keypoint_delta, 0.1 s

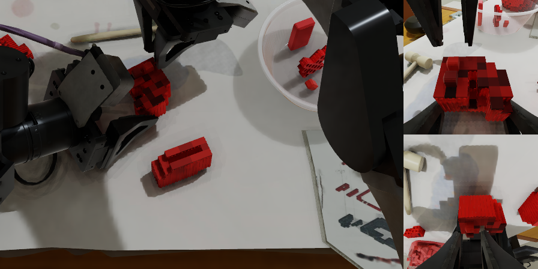R -23 614 393, -32 92 -22, 53 -2 -85, 19. L -52 670 357, 79 38 49, 53 1 -85, 55. Camera 699, 4 90 43, 100 -4 0

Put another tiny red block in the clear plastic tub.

R495498499493495497488497504 L500500500479500534521501466
